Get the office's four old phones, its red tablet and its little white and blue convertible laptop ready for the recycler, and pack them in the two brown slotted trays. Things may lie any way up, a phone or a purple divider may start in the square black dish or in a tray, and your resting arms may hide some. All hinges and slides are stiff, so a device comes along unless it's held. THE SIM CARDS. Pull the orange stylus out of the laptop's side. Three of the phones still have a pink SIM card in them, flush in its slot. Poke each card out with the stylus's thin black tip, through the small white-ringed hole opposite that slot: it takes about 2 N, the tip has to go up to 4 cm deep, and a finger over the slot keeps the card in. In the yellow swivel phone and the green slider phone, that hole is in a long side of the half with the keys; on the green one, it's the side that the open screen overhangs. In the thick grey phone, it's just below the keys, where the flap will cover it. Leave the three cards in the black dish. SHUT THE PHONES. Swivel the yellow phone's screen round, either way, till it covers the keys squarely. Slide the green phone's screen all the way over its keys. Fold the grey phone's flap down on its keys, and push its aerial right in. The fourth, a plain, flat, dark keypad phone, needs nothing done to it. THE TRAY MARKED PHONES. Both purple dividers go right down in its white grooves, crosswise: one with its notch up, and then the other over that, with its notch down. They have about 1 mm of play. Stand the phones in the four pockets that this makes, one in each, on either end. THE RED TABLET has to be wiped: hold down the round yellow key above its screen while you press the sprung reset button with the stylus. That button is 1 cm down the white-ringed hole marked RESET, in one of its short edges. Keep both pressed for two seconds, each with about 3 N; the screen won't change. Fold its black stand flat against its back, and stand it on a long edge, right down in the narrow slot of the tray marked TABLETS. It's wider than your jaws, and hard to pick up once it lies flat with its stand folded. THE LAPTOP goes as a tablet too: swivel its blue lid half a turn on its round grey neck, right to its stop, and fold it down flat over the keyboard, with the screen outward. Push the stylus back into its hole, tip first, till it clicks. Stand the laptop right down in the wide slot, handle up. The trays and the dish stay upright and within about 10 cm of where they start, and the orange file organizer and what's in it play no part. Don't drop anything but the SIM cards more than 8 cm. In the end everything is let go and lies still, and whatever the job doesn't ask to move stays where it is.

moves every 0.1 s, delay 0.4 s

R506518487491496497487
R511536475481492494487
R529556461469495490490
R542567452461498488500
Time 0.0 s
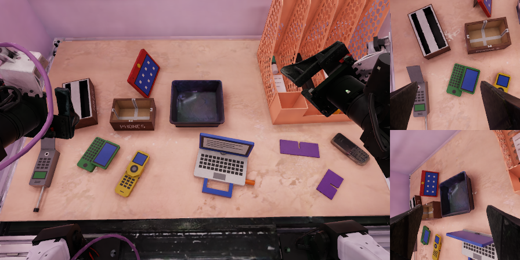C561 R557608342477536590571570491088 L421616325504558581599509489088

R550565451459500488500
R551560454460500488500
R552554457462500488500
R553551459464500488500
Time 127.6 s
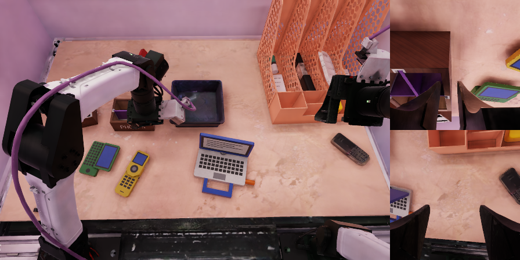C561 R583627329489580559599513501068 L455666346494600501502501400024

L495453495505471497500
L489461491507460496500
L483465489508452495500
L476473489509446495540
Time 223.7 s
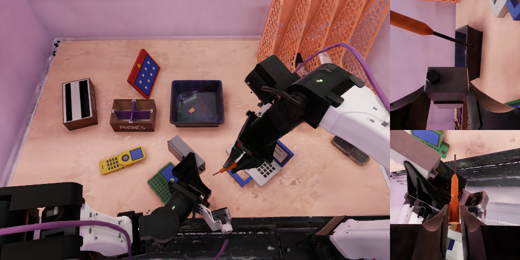C561 R519630297460591492581532451013 L498645309553513584507598481046

R508502490495500495490 L440493552471471449490
R505500494497500497490 L446486557473471448490
R503500497 L451475564478471449490
L453468569483471451490
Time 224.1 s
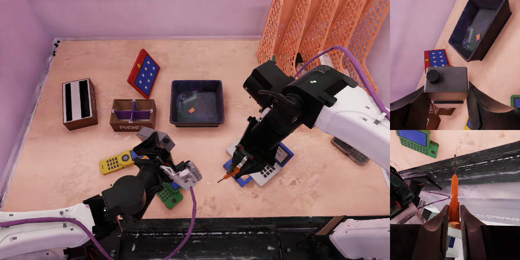C561 R522633294465593487583524449013 L476640322538514592553578466046

L456463572489472458490
R499498501 L458461573494473463490
R499498501 L470469554504480473490
R499498501 L481475537513486480490
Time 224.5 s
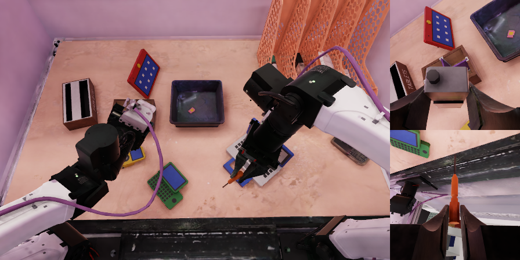C561 R524633292468593483584519449013 L456638340517527595589537474046

R499498501 L488498514513491488490
R499498501 L488511505512493492490
R499498501 L486504505511493495490
R499498501 L486489509511492496490
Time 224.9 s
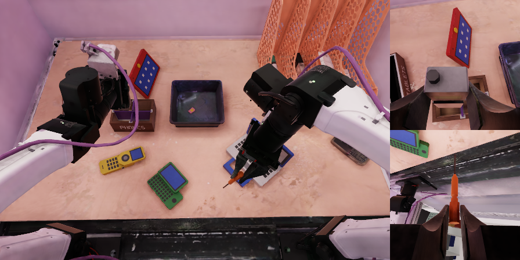C561 R524633292469593483584519449013 L445634359505535593600505493046

R499499501 L485483511510492497490
R499499501 L484483510509492497490
L484483509509492498490
L484483509509492498490
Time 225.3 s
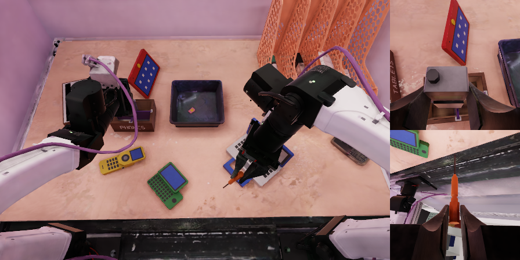C561 R524633292469593483584519449013 L446641359507534594600499493046

L486483508508493498490
L490483507508494498490
L494486506506496499490
L497489504505498499490
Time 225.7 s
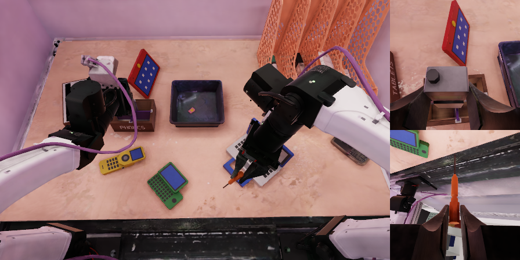C561 R524633292469593483584519449013 L446641359506532594600498494046

L499494502
L500497501
hold
hold
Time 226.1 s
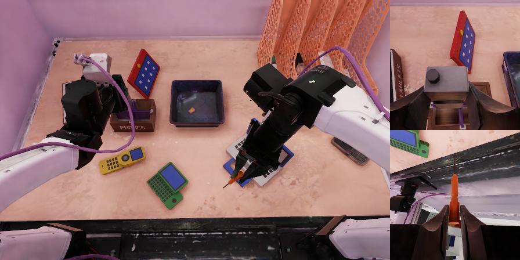C561 R524633292469593483584519449013 L443638361502527596600497499046

L501502499
L501502499
L500501499
hold
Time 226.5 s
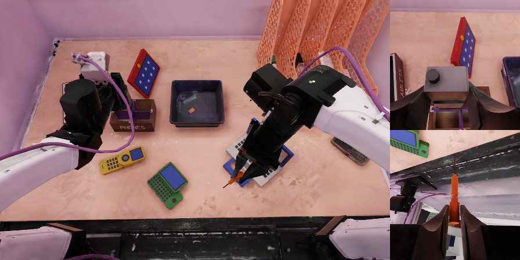C561 R524633292469593483584519449013 L442637361501525597600497499046

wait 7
L500496502504499501490
L500491506509499501490
L500495505508499502490
L500497505507499502490
L500501504504499502490
L501504503502499502490
L501506502
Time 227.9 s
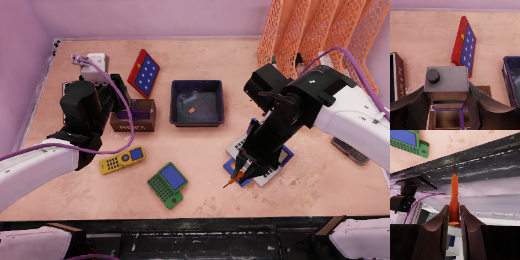C561 R524633292468593483584519449013 L442637361501524597600497500046

L501507502501500503490
L501506501
L502502502
L502499503
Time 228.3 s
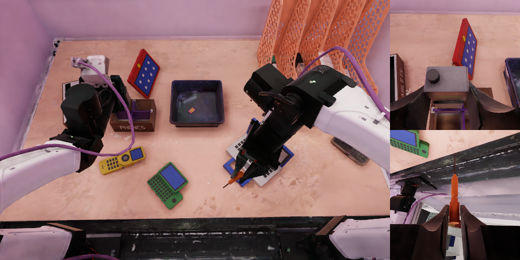C561 R524633292468593483584519449013 L442638361500522598600497500046

L502498503
L502499503
L502499503
L502499502
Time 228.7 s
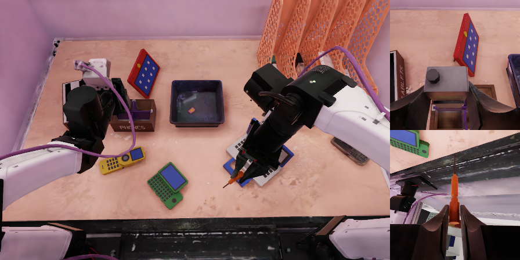C561 R524633292468593483584519449013 L441640361500523597600498500046

L502499501
L502498501
L502499500
hold
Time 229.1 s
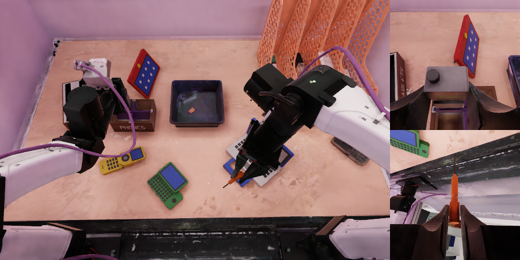C561 R524633292468593483584519449013 L441640361500522598600499501046

hold
hold
hold
L502502500
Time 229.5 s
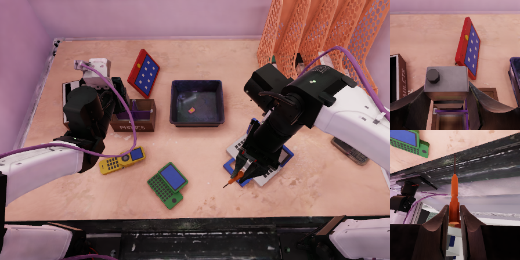C561 R524633292468593483584519449013 L441640362499520598600500501046

L503503500
L502503500
hold
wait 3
L500502500499500500490
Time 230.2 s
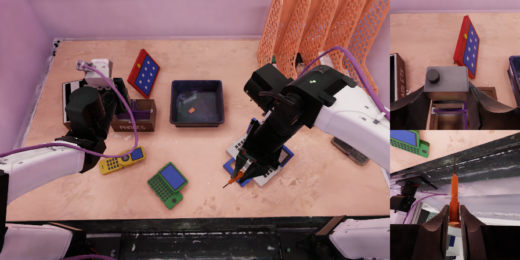C561 R524633292468593483584519449013 L442640362499521598600500501046

L500505501
L500507501498500501490
L500509502
L499505501
L500502501
L499502501499500500490
L499504501
L499506501
